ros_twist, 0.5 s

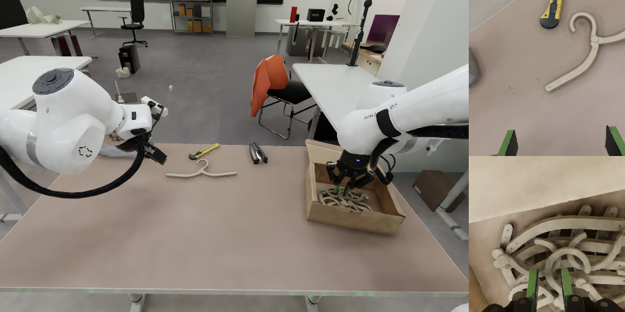R 450 -355 55, 0 1 -100, -37 -93 -1, 20. L 482 232 148, 50 -19 -84, -51 -86 -10, 82. Camera -75 4 577, 80 -2 -60, 0 -100 3

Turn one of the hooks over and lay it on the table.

right_twist: {linear: {x: 0.000, y: 0.001, z: -0.019}, angular: {x: -0.01, y: 0.01, z: -0.01}}
right_gripper: {position: 0.000}
left_twist: {linear: {x: 0.000, y: 0.000, z: 0.000}, angular: {x: 0.00, y: 0.00, z: 0.00}}
left_gripper: {position: 0.082}
